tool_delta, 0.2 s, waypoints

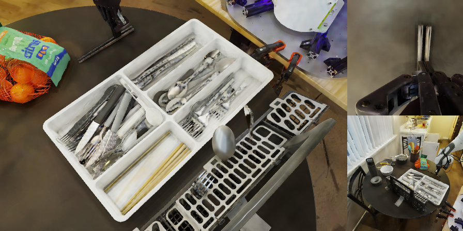R -165 514 537, -1 100 1, 67 1 -75, 4. Camera 536, 0 89 46, 100 0 0

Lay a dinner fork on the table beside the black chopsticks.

R509515435499501500501
